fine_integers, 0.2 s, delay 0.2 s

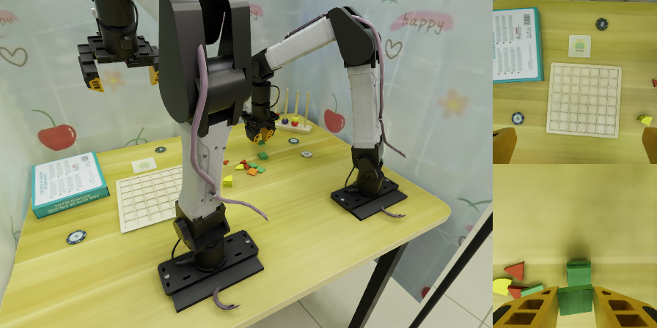R 310 -75 65, 6 -5 -100, -1 -100 5, 24. L 274 281 312, 47 2 -88, 2 -100 -2, 94. Camera -331 327 474, 73 -40 -56, -48 -88 0
30996,-7502,6502,30924,-155,947,2439,27372,28104,31158,-30268,-237,-7557,9400

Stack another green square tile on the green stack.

30055,-8140,3077,30468,-146,-586,1928,27372,28087,31170,-30269,-230,-7565,9400
